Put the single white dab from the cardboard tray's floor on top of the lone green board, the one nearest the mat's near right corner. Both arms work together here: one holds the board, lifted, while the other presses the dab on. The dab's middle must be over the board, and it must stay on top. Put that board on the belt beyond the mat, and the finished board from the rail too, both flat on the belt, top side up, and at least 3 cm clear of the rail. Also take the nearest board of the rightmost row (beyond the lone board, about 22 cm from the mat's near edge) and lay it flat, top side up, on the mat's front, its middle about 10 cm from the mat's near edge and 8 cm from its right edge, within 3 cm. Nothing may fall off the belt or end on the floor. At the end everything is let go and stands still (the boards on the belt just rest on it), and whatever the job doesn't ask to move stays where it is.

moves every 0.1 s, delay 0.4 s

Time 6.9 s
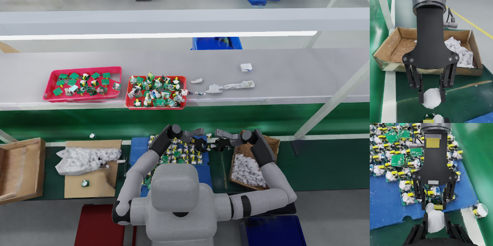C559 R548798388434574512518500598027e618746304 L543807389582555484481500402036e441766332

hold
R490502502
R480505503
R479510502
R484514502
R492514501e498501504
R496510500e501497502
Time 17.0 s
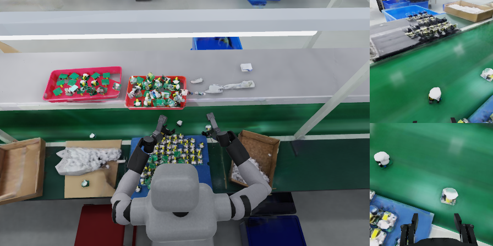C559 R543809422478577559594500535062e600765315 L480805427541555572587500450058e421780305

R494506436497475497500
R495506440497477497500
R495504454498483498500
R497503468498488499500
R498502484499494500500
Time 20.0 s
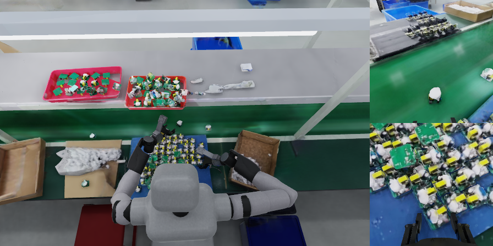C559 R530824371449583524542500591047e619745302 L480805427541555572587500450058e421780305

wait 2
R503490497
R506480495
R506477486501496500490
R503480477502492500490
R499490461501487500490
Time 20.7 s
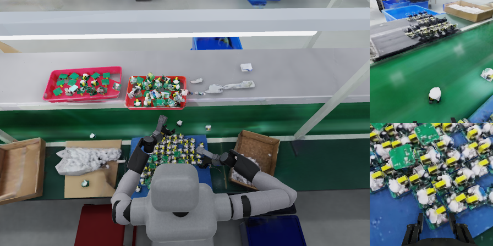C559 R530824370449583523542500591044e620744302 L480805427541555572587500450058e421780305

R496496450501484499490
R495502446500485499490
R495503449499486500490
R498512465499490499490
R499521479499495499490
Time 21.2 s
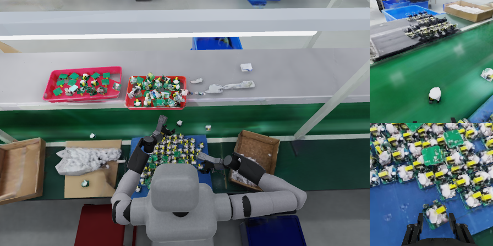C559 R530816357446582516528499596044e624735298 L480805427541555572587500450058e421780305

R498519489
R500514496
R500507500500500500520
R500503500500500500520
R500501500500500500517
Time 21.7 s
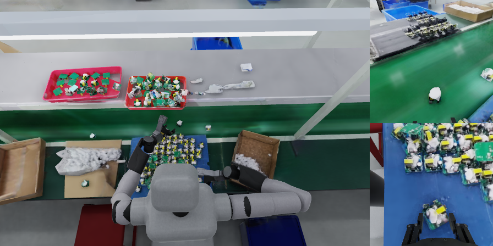C559 R528821339445583506510500599044e625730295 L480805427541555572587500450058e421780305

hold
hold
hold
R504492500
R507483499
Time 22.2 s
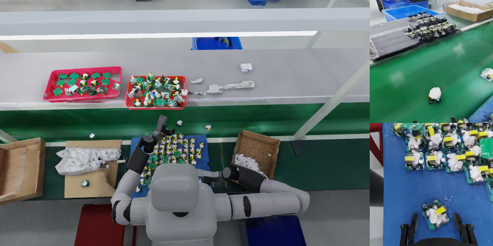C559 R528824338444583506510500599062e625731295 L480805427541555572587500450058e421780305

R511471502
R514464507
R520463511
R523465513
R527467516503500499500
R528467518
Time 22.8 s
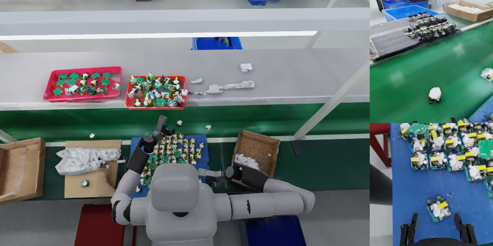C559 R530819336444583504510502599063e626725294 L480805427541555572587500450058e421780305

R524474517
R519480515503500498500
R509488509
R504494507
R500497504
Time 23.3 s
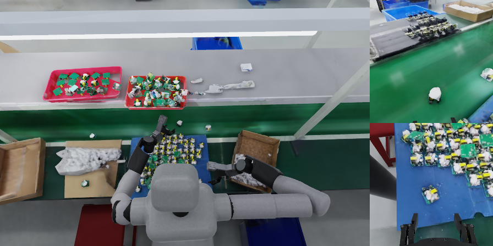C559 R542801341443582504510502599063e626704288 L480805427541555572587500450058e421780305

R500497504
R500497504
R500497504
R500497504
R500497504
R500498503
R500498502
hold
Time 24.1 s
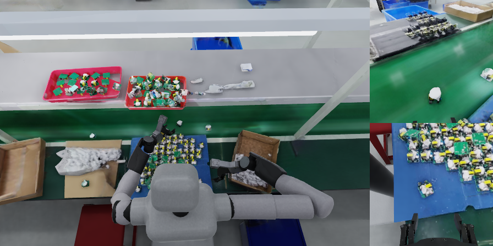C559 R546797343445583505510501600063e625700286 L480805427541555572587500450058e421780305

hold
hold
hold
hold
hold
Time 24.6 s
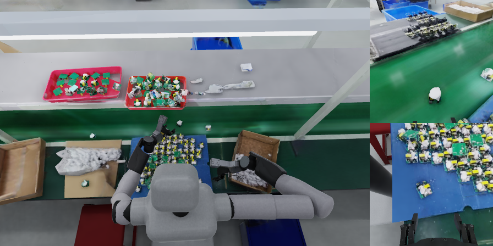C559 R546797344445583506510500600063e625700286 L480805427541555572587500450058e421780305

hold
hold
hold
hold
hold
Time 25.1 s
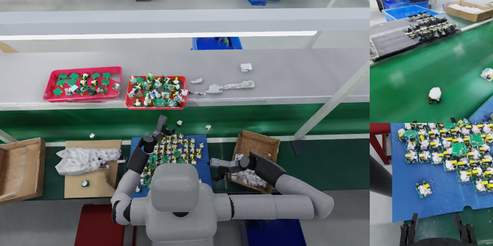C559 R546797344445583506510500600063e625700286 L480805427541555572587500450058e421780305

hold
hold
hold
hold
hold
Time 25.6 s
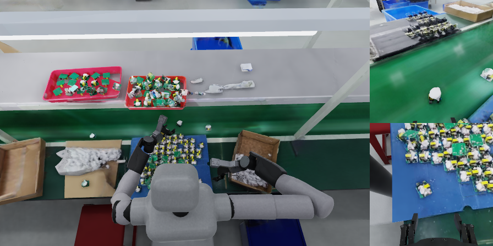C559 R546797344445583506510500600063e625700286 L480805427541555572587500450058e421780305

done
